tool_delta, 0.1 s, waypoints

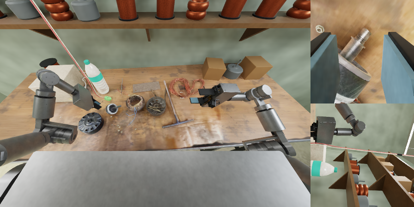R 188 358 290, -98 -16 -12, 18 -97 -15, 68. L -380 541 366, 32 94 8, -52 11 85, 24. Base. Head 0 54. Camera 633, -1 82 58, 100 1 0

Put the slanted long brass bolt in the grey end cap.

R500500500499500500501 L506523510497501495499 B500500500 E500499
